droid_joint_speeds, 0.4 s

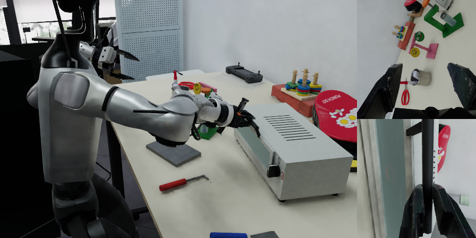R joints -74 -53 73 -18 15 57 -5, 426 -96 140, 90 18 -40, 41 -6 91, 12. L joints 27 33 66 -41 -10 -4 -68, 196 273 202, 88 -31 -35, -45 -37 -81, 59. Camera -17 -776 510, 30 85 -42, 94 -33 0

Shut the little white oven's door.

[-0.01, -0.03, 0.00, 0.00, 0.00, -0.05, 0.04, 0.64, 0.00, 0.00, 0.00, 0.00, 0.00, 0.00, 0.00, 0.27]
